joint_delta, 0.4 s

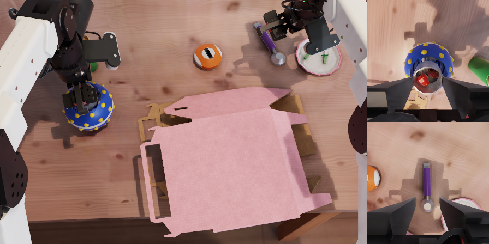R joints 8 139 129 -60 -3 167, 544 -209 96, 32 12 -94, 37 -93 0, 39. L joints -14 119 106 -76 0 65, 392 211 116, -2 0 -100, 98 21 -2, 47. Camera -2 29 885, 39 -2 -92, -4 -100 0

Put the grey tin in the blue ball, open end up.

R500500500500500500501 L500502452553502500491
